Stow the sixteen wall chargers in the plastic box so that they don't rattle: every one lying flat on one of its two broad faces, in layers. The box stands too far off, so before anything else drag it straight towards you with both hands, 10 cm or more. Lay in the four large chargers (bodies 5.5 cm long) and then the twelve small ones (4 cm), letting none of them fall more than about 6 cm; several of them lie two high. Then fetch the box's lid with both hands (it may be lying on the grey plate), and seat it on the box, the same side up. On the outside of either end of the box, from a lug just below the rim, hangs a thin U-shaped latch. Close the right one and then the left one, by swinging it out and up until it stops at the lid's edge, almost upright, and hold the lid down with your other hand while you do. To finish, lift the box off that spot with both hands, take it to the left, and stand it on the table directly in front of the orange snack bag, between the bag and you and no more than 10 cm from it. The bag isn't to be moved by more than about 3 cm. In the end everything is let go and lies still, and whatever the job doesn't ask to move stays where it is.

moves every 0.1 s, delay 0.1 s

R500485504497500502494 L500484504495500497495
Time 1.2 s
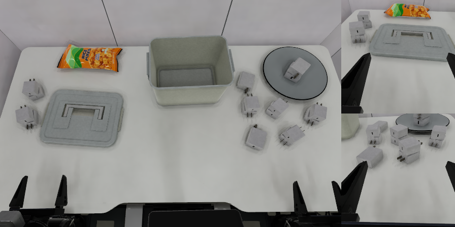C568 R591642260498506600600506501097 L419641263497504600600495503096

R499469508493500503495 L501467509491499494495
R499454521490500504490 L502452523486499491489
R499448531488500505492 L500451536482497490492
R496452544487499504489 L505457551480499492489
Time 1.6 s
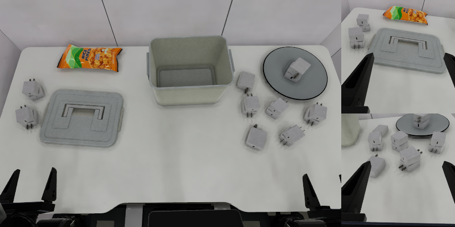C568 R591630265499516599599510499087 L419626267497514599599485505087

R492457552487498504492 L509465561480499493492
R487469559487498502490 L523478568480503496489
R482475562488497501493 L526486571481501499493
R473486562489495500491 L538498568483502502491
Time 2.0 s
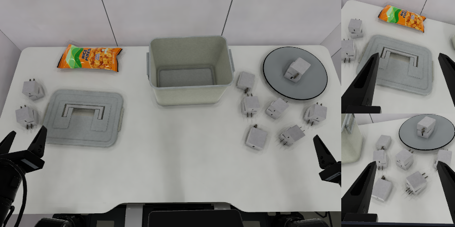C568 R588614285498532595599514497074 L422611288497534594597477512074

R469491562490496499494 L544504565486502503494
R461500559491496498492 L555512557488504505491
R456505556492496497494 L559516552490503506494
R450511550493495496492 L566521542492504507493
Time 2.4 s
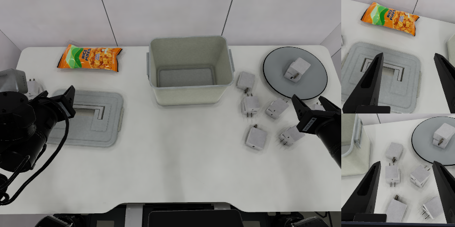C568 R576611307496543590599512499064 L437610311496548588597482515063

R447514546494495495495 L568523535493504508495
R447518538495494495494 L568525525495505508493
R448520531495495496500 L565525518497504508495
R454518523496496497495 L558524510497504507495
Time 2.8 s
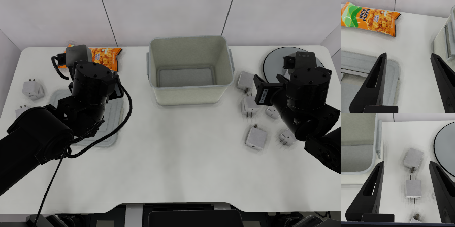C568 R558616323495550586600505503056 L460615324494552585599491512055

R458516518498496497500 L552521505498504506500
R467514512499497497500 L541517502500503505500
R472511509499497498500 L534514499500503504500
R482506505 L519509499
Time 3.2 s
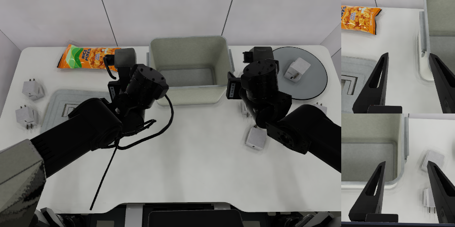C568 R544622329494553585600501506052 L477622326493553585600499509052

R491502502 L509503499
R496500501 L502500499
R497498501 L502498499
R497498500 L502498499
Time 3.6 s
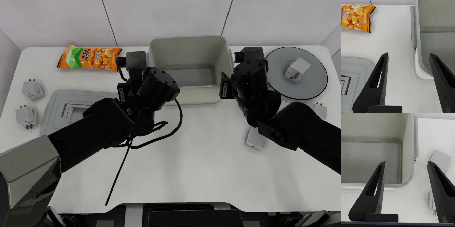C568 R541624330494553584600500507052 L480624326493554584600501508052

R498499500 L502498499
hold
hold
hold
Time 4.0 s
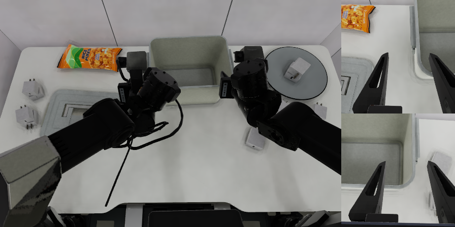C568 R541623330493553584600501508052 L481624326493553584600500508052

hold
R503506501494501499482 L503504502494500500482
R505511502488501499482 L506507504488500500482
R507514505485501499491 L509510508486500500491
R509515507485502499500 L508516510485500500500
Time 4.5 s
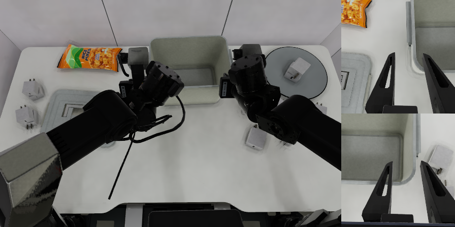C568 R541626330494562578600500508035 L482623326495561579600499507035

R507520508490502499500 L507524512489500500500
R505526509493502500500 L504529513493499501500
R503519505496501500465 L501522508495499502465
R504510502498501499465 L499511504497500501465
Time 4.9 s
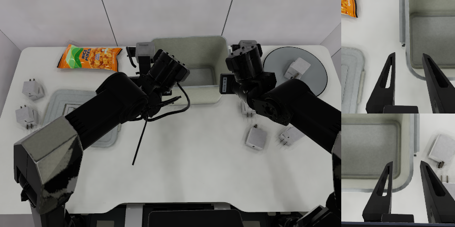C568 R543632333495571570600501506027 L485631329495571571600500507028

R503504500499500499481 L499504502499500500480
R502503499499500499494 L498501501
R503503499499500499494 L498501501
R502502499499500500494 L498500501
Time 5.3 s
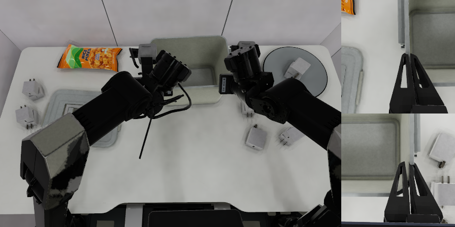C568 R543634333496572570600501505007 L485633330495572569600501507005

R502502487 L498500490
R501502475500501499494 L498501478
R501502458 L497500462500502500496
R500502449498501499494 L496500452
R500502445 L495500447499503502496
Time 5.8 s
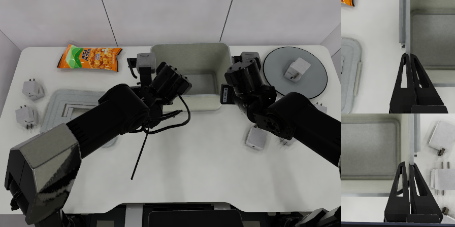C568 R543634323497571570600502503007 L486632321497571570600498507005

R500502446499500498494 L496498448499503502496
R500502449 L496499452499503502497
R500502453499500498494 L496500456499503502497
R500502463 L497500466500503502497
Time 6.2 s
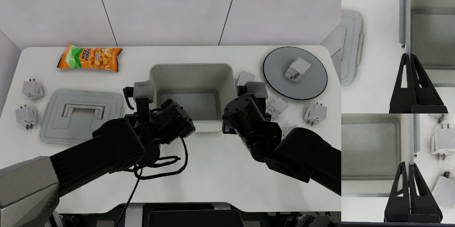C568 R543633304498571570600503500007 L486632303498571570600498506005

R500502472 L497500473500502503497
R501502484 L498500485500502503497
R501502492 L498501494500502502497
R501502497 L498501498
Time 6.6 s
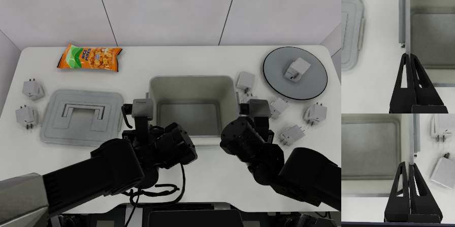C568 R543634296498571570600503500007 L486633295498572570600498504005

R501503497 L498500498
R501503497 L498500498
R501502497 L498501498
R501502497 L498501498
R502502498
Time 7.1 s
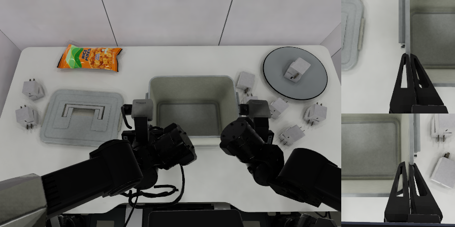C568 R543633295498571570600502500007 L485633295499571570600498504005

R502502498
R502502499
R502502499
R502502499
R502502499
R501502499
hold
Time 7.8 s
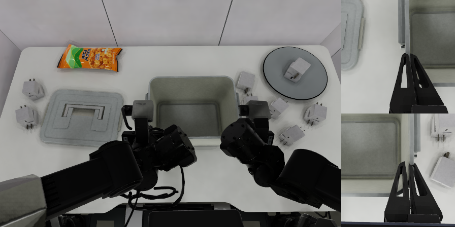C568 R543633295498571570600502501007 L486632294499571570600499503005

hold
R501501500499500500524 L500500500499500501527
R501501500499500500524 L500500500499500501527
R499499501500501501517 L502500501500499498518
R495497503501501503500 L505498503501499496500
R496497503501501503500 L503498502
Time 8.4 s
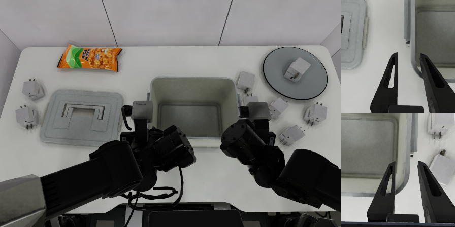C568 R545635294500573569600499501029 L484633294497572569600502502029

R496497503 L502499501
R497497502 L502499500
R498480501 L502481500
R498462501 L501464500
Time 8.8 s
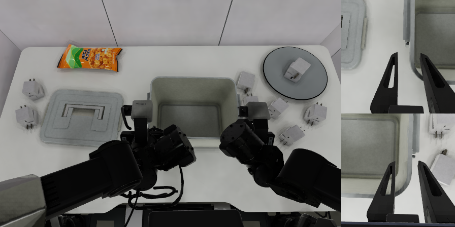C568 R544634294500573568600499501029 L484632294497572569600501503029

R513463502494505504500 L487467499501501499500
R530475501486509505500 L473479498502502499500
R540500502480514505521 L452488495502503500500
R540518502477516506521 L441489493503503498500
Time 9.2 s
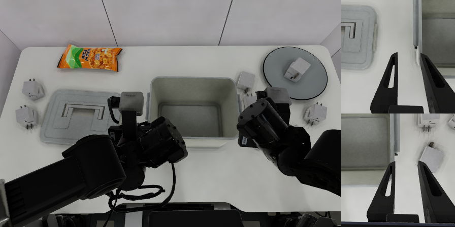C568 R551625293501583556600502494034 L478623294498571570600502500029

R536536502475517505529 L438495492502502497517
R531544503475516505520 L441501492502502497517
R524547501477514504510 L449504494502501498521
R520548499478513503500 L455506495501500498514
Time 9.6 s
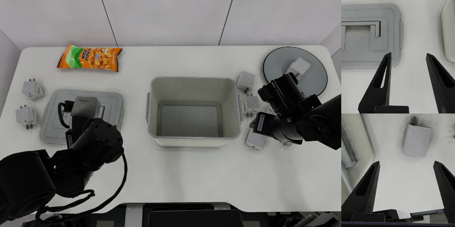C568 R563638294502597524596505473068 L458623291502571570600502495048

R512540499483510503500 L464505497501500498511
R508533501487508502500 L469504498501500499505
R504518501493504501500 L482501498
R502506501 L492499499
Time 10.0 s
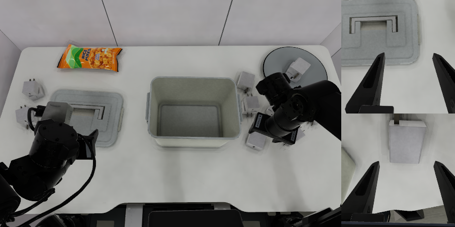C568 R567653293500600501592500461068 L445626290504571570600501493061

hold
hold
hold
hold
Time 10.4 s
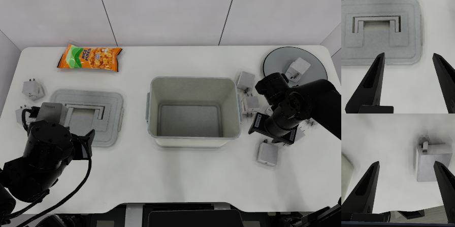C568 R567654293500600499592500460068 L444626290504570571600500494061

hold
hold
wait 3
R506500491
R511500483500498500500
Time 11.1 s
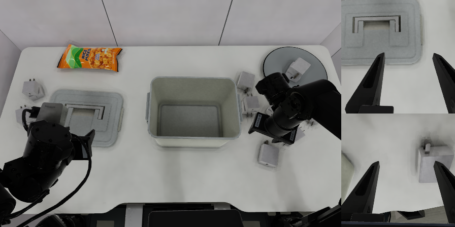C568 R567654293500600500592500460068 L444626290504570571600500494061

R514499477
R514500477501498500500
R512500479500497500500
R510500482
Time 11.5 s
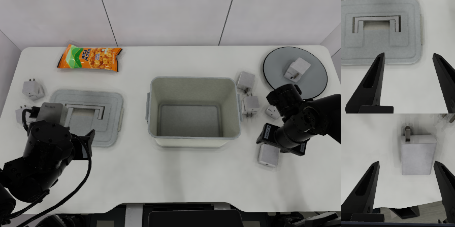C568 R572654285500600500593500463068 L444626290504570571600500494061

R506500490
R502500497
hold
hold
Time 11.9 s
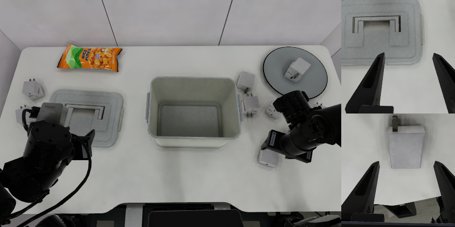C568 R575654282500600500593500463068 L444626290504570571600500494061

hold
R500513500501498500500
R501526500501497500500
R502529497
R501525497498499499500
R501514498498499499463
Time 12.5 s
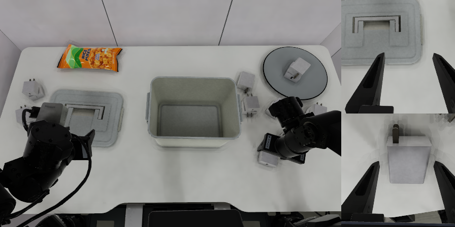C568 R575662282499600502594501466068 L444626290504570571600500494061

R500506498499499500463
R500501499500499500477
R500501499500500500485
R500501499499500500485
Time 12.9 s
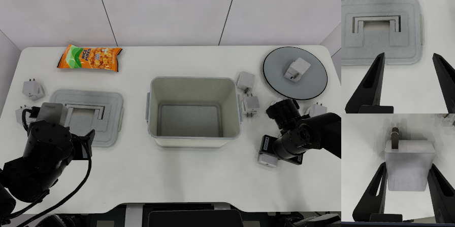C568 R575664282499600501594501467047 L444626290504570571600500494061

R500501499499500500485
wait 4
R499484501504499504490
R498468501507498507490
R493444506514496512490
R487430511519495515490
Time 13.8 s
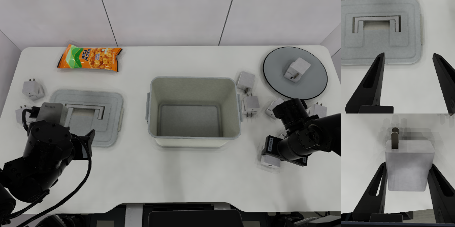C568 R574658281493600503595508470047 L444626290504570571600500494061

R479426517521494515490
R473427521520493515490
R462436528518492512490
R455443533517491509490
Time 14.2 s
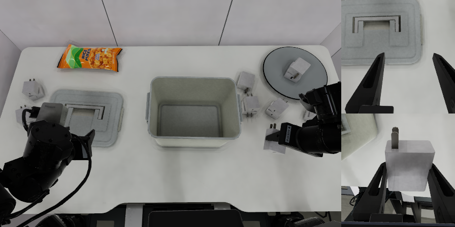C568 R565632286472593524593533482047 L444626290504570571600500494061

R444462536513490505490
R439477537509490502490
R441499528503490497490
R447513520500492494490
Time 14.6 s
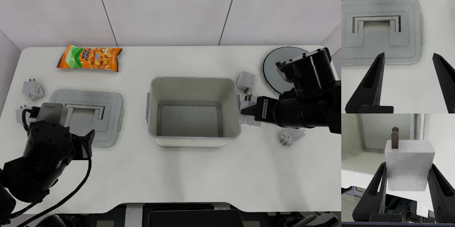C568 R544620299464587533592539499047 L444626290504570571600500494061

R459520509497494494490
R468520504497496495490
R484510501499498497490
R493499500
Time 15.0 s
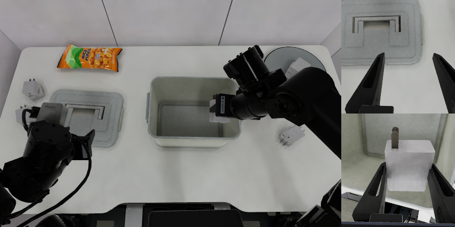C568 R530629303470592526595530504047 L444626290504570571600500494061

R498493500
R499492500
R500493500
R500493501
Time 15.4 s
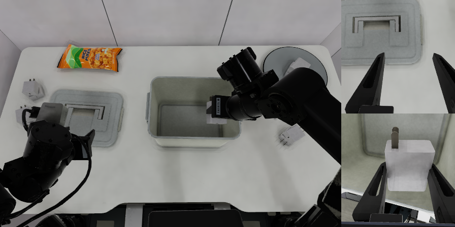C568 R529629303471592525596529505047 L444626290504570571600500494061

R500494500
R500497500
hold
hold
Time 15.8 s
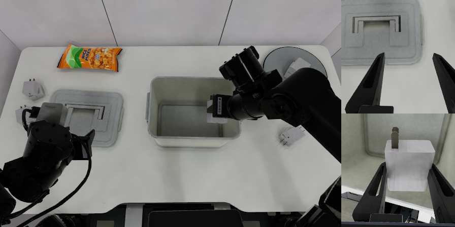C568 R529628303470592526595530505047 L444626290504570571600500494061

hold
R495512498496501496490
R490524497493501493490
R484543494489500489490
R483554492487500487490
R484554490487499487490
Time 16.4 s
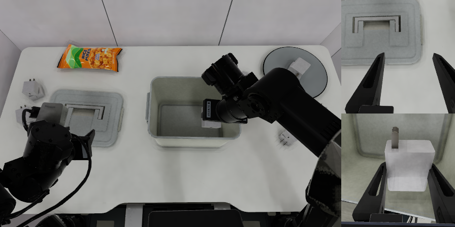C568 R526638301480596519598521500047 L444626290504570571600500494061

R486551491488499488490
R490543493490500490490
R492536495492500492490
R495526497495500494490
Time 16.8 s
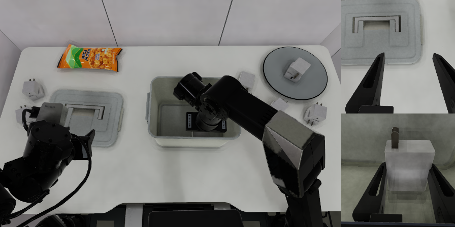C568 R521656298494600505600506498047 L444626290504570571600500494061

R497521498496500495490
R499511498497500498514
R500505499499500499511
R500501499500500500507
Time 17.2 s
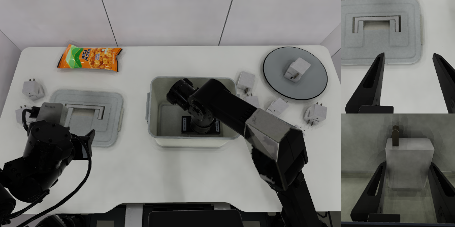C568 R520662298500600500600500498054 L444626290504570571600500494061

R501502498
R500502498
R501503498
R501503499
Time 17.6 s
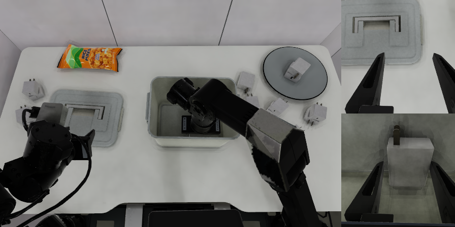C568 R520661298499600501600501498057 L444626290504570571600500494061

R501502499
R501502499
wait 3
R500483502505499503500
R501466504510499507500
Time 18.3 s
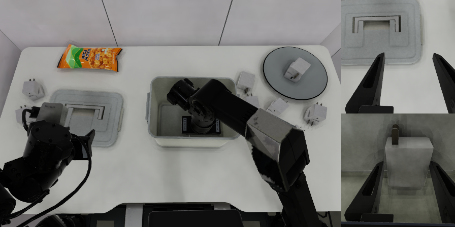C568 R520662298499600501600501498057 L444626290504570571600500494061

R505444512518499513500
R509432519522499516500
R519430528524503516500
R526435535526506516500
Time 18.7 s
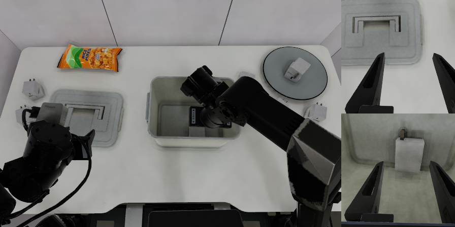C568 R522642303482595524598518501057 L444626290504570571600500494061

R536444539525510515500
R544451540524513514500
R556465539521517512500
R564477536518519511500
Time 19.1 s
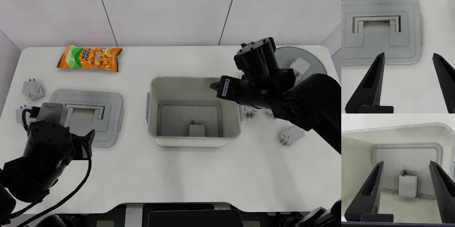C568 R535621319469576557592539498057 L444626290504570571600500494061

R570493530512520508507
R573503526509520506507
R573514523504520502509
R573520521501521500506
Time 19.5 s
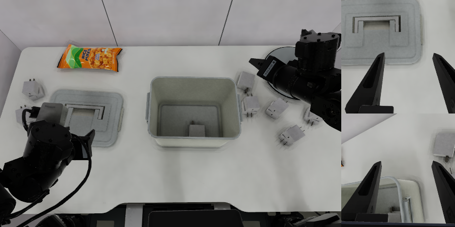C568 R561618332479562576585550482065 L444626290504570571600500494061

R570524522497520496500
R569529523494519493500
R564531526491517490500
R560529527490516487500
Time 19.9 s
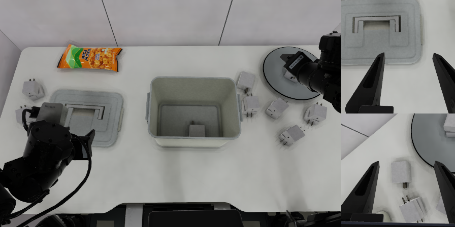C568 R587629341504567574580543458069 L444626290504570571600500494061

R549527527488514485500
R539527525486512484500
R526525521486508485500
R518523516486506485500
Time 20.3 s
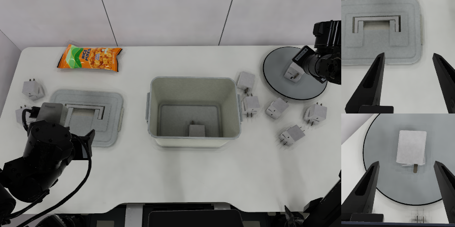C568 R605640350533574558576515437069 L444626290504570571600500494061

R509512510492503491500
R500502507
R499495503
R500493502
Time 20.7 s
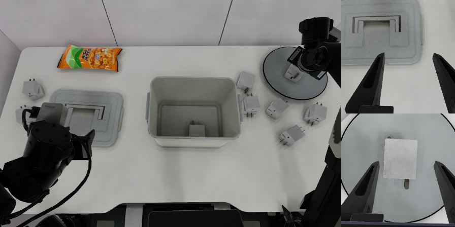C568 R609646353544576548574500433069 L444626290504570571600500494061

R500495501
R500495501
R500496501
R500498501
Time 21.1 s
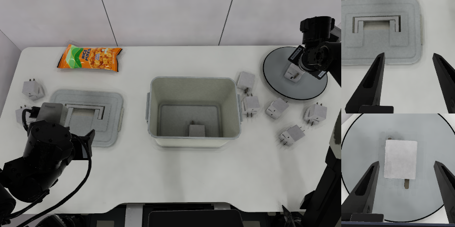C568 R609645353544576548574500433069 L444626290504570571600500494061

hold
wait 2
R499513502497502503500
R498527505494504506500
R499532506494504506500
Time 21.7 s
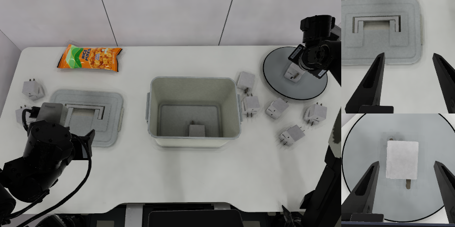C568 R608646354542577547573501432069 L444626290504570571600500494061

R501530505494503504500
R502515503497502502462
R502504502500501501462
R502500500501501501476
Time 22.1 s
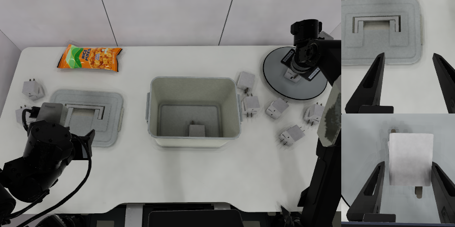C568 R608656356540582541572499431051 L444626290504570571600500494061

R502500499500501500485
R502499499501501500485
R501500499500501501485
hold
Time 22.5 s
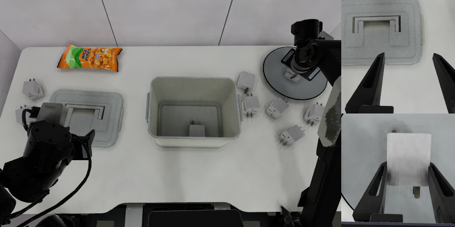C568 R608656356540582541572500430047 L444626290504570571600500494061

hold
hold
hold
R495486497503497499490
R490472493505494497490
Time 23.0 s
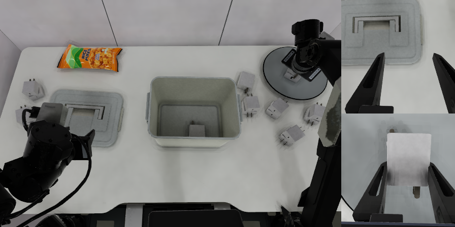C568 R608655356540582541572500430047 L444626290504570571600500494061

R475457484507490496490
R461451479508487496490
R450455473507485496490
R446459470506485496490
